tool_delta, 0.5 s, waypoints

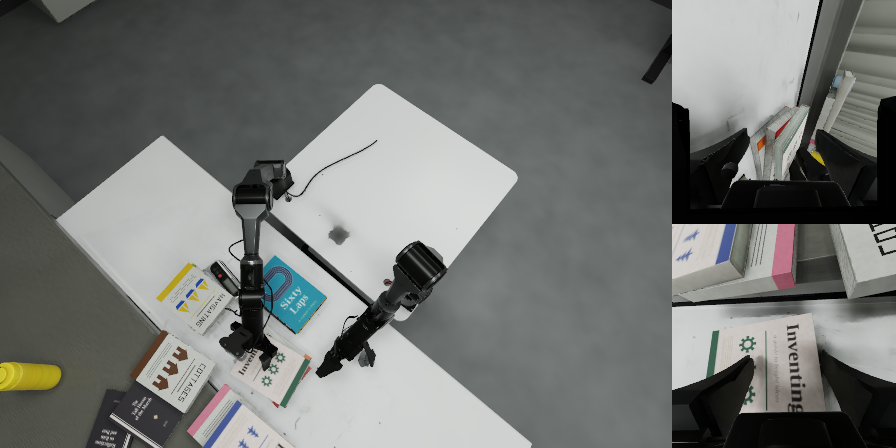R -232 1104 60, -9 79 -60, -82 29 50, 86. L -28 1110 40, -68 46 -57, -24 -87 -42, 84. Camera 1181, 0 92 39, 100 0 0

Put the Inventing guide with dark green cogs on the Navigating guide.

R492464503501500500501 L500500500500500500501
